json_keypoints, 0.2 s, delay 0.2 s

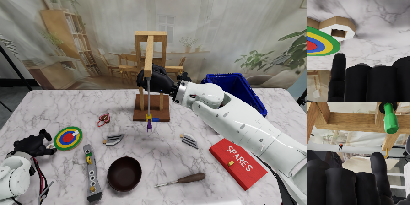R 593 0 314, 87 24 -43, -1 -86 -50, 35, tips -21 -133 200, -8 -173 193, -30 -138 94, -13 -137 83, 2 -129 80. L 441 442 37, 32 -38 -87, 76 65 0, 51, tips -47 135 191, -34 190 188, -29 139 86, -18 136 76, 1 131 70. Camera 84 -15 708, 68 0 -73, 0 -100 0
{"right": {"points": [488.1, -28.7, 365.6, 593.2, 23.4, 328.2, 592.6, -24.2, 300.6], "thumb": [-20.6, -132.8, 199.8], "index": [-7.6, -172.9, 193.5], "middle": [-29.8, -137.6, 94.5], "ring": [-13.3, -136.7, 82.7], "little": [1.8, -128.5, 80.1]}, "left": {"points": [402.2, 488.4, 141.3, 467.9, 465.5, 37.3, 413.5, 419.5, 37.4], "thumb": [-46.9, 135.3, 190.8], "index": [-34.0, 190.3, 187.5], "middle": [-29.0, 139.2, 85.7], "ring": [-18.0, 136.2, 75.8], "little": [0.9, 130.6, 69.7]}}

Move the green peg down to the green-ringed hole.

{"right": {"points": [511.9, -32.1, 363.4, 616.9, 16.4, 323.7, 616.3, -24.1, 300.3], "thumb": [-18.3, -135.5, 198.7], "index": [-5.9, -169.8, 191.7]}, "left": {"points": [402.1, 488.4, 141.1, 468.8, 466.3, 37.1, 412.4, 418.6, 37.3], "thumb": [-46.4, 135.5, 190.7], "index": [-33.7, 190.0, 187.4]}}
